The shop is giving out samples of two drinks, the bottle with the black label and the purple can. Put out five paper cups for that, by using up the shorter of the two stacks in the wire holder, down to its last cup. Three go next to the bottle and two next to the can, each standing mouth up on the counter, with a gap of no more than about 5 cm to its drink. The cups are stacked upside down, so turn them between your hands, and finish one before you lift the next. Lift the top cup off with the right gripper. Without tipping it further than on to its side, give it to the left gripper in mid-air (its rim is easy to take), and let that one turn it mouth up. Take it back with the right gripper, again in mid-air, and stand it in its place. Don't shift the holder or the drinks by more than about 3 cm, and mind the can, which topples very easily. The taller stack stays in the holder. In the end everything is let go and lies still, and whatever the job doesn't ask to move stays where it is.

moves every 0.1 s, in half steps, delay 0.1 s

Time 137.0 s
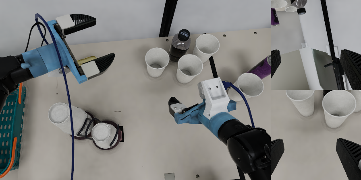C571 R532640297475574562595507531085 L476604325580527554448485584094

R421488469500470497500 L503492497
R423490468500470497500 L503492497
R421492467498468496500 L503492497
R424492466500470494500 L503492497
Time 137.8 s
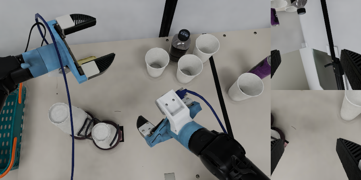C571 R505638285457575550578503562085 L476604325580527554448485584094

R427496455501468496500 L501492499
R428496454501468496500 L501492499
R430496455501466496500 L501494499
R430494455501468496500 L501494499
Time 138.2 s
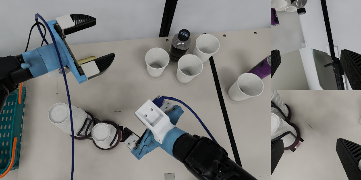C571 R493639277451576542566502575085 L476604325580527554448485584094

R432494455501470496500 L501492499
R452496466501478499500 L501494499
R464496471501482499500 L500494500
R467496474501484499500 L499494499
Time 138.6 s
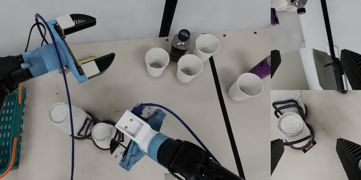C571 R483639271447577535554500584085 L476604325580527554448486584094

R464494474501484499500 L501494499
R467492477500486500500 L501494499
R473492482500488500500 L501494499
R477492484500490500500 L499494499
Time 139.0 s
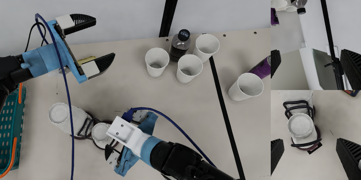C571 R479639267445578531548499588085 L476604325580527554448486584094

R481494485500490500500 L499494499
R481494485500490500500 L500494500
R481494485501490499500 L501494499
R483492486501492499500 L501494499
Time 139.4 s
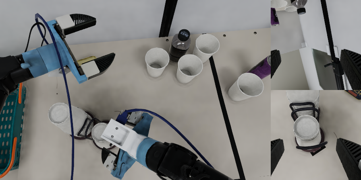C571 R476640265444578528544499590085 L476604325580527554448486584094

R488492489 L500494500
R496494493 L500494500
R498494496 L499494499
R498496496 L500494500
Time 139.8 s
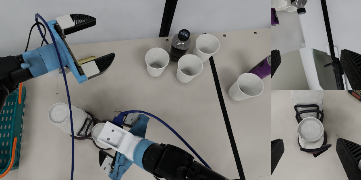C571 R474639264443578527542499591085 L476604325580527554448486584094

R498496496 L500494500
R498494496 L501494499
R498494496 L500494500
R498496496 L500494500
R498494496 L500494500
R498494496 L500494500
R498494496 L500494500
R498496496 L500494500
R498496496 L500494500
R500496497 L500496500
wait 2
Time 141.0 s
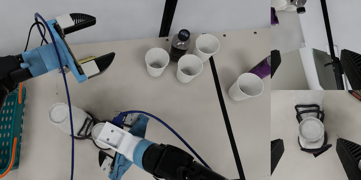C571 R474639264443578527541499591085 L476604325580527554448485584094

R499496499
R499496499
hold
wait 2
R482522508
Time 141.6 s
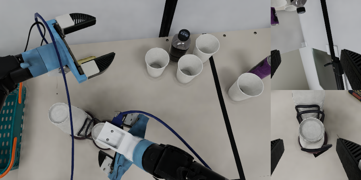C571 R474639264443578526541499591085 L476603325580527554448485584094

R465546516
R452562524
R458550521
R462548519
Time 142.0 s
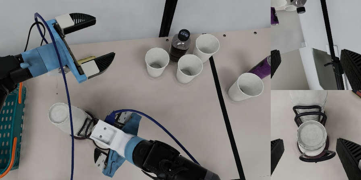C571 R469646266444579526541499591085 L476603325580527554448485584094

R462550519
R469542515
R476530510
R487512505500500503469
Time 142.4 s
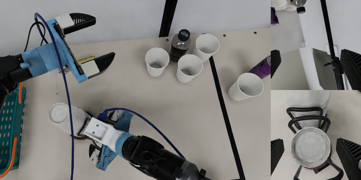C571 R464654269444579526541499591085 L476603325580527554448485584094

R494504503500502503469
R497500503500502503481
R497500503500500503491
R497498503500500503491
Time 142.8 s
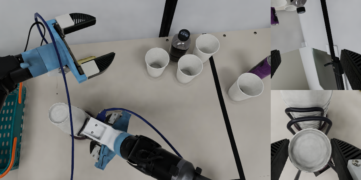C571 R463655269444579526541499591065 L476603325580527554448485584094

R499500501500500503491
R499470501
R499440501
R499414501
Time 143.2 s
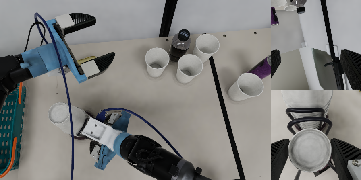C571 R463654269444579526540499592065 L476603325580527554448485584094

R500426503
R501424501
R503420500
R503406500
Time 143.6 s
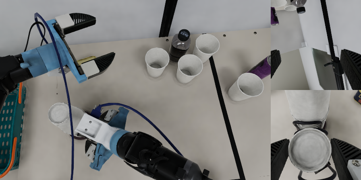C571 R462643269444579525539499592065 L476603325580527554448485584094

R504426501
R507426501502506504490
R506418503502508507490
R506404503500508508490
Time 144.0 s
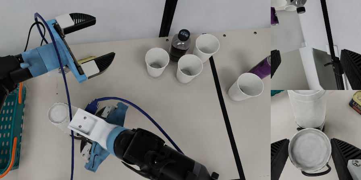C571 R462632269444579525540499591064 L476603325580527554448485584094

R504424501500506508490
R524438518499512513490
R546452536498520517490
R562456545496526518490
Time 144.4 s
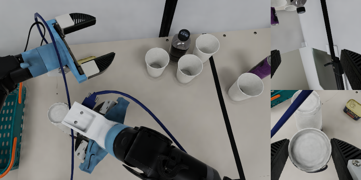C571 R463621271442577528544500590065 L476603325580527554448485584094

R571466551495528520490
R571474553495526520490
R569480555495526520490
R546484538499518516490
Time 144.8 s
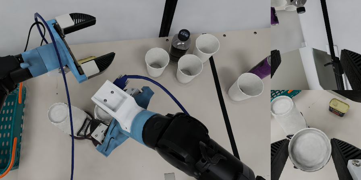C571 R474616280441573535557507582065 L476603325580527554448485584094

R546482538499518516490
R555482544500520517490
R568480554498522520490
R549482538500516517490
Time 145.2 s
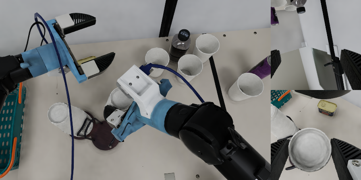C571 R483614288440570540565513575065 L476603325580527554448485584094

R548482537502516516490
R553482543500520517490
R566480552499524518490
R549482538500518514490
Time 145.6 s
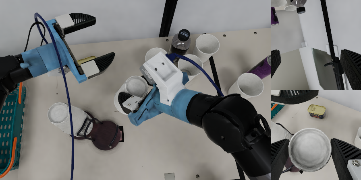C571 R492613296440566545571519568064 L476603325580527554448485584094

R549482538502518516490
R556482542500520517490
R569480552500524520490
R549482538502518516490
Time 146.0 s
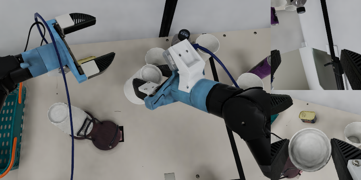C571 R502611303440562551577525559064 L476603325580527554448485584094

R540484530500516514490 L522504480500508500500
R539488529499518516490 L546510458499516499500
R545488534499524518490 L564514442499524499500
R533492526500518514490 L554514449500520500500
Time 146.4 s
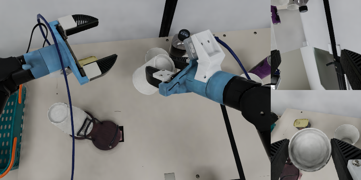C571 R509608309441558556580532551064 L479603322581526552450486585094

R525492521500520514490 L557516446500522500500
R520492516499522516490 L559516443501524499500
R523490516498524517490 L566518439501526499500
R522488512499522516490 L555516448500522500500
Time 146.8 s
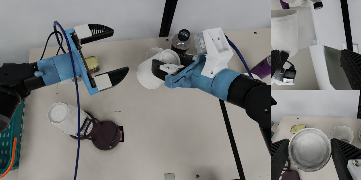C571 R513608313443556561582537543064 L488605315586526543459486590094

R516490507502514510490 L550516462500520500500
R510490504502510507490 L546516472500516500500
R509492503502506504490 L545518479500514500500
R507492501502504504490 L539520485497512500500
